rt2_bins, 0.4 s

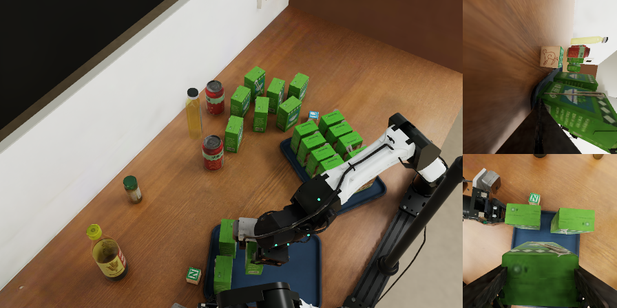R 267 221 138, 42 28 -86, 55 -84 0, 55. L 300 339 19, 46 -76 -46, 23 -40 89, 0. Camera 78 580 1101, 33 -47 -82, -82 -58 0

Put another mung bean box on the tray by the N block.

0 127 151 106 128 129 127 170 128 128 128 128 128 128 255
